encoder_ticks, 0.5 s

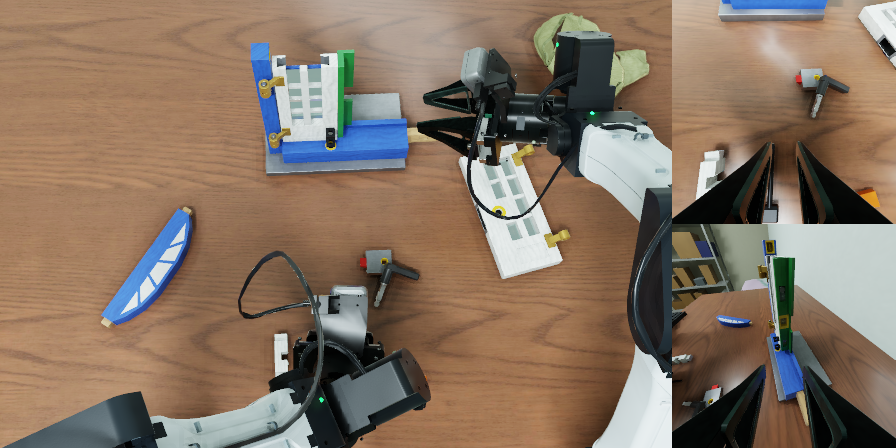R joints 3 121 75 -2 -69 -42, 455 -79 145, 22 94 -27, 97 -24 -5, 37. L joints -67 90 32 -8 -34 -57, 203 27 41, 65 -7 -76, -6 -100 4, 24. Camera 34 36 901, 34 0 -94, 0 -100 0
2077,3421,2903,2027,1266,1566,37,1282,3068,2410,1956,1657,1403,24

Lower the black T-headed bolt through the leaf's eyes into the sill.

2077,3421,2903,2027,1266,1566,38,1297,3068,2387,1962,1669,1418,23
